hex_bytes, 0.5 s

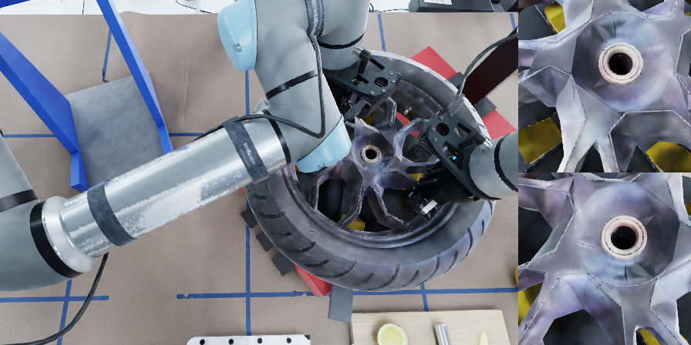R 284 579 171, -15 98 13, 64 0 77, 14. L 139 577 306, 13 98 -15, -73 -1 -69, 14. Camera 794, 1 94 33, 100 -1 0

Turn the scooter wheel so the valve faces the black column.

8118B77ED8687F862DFFF81B8B67E986680863FFFF
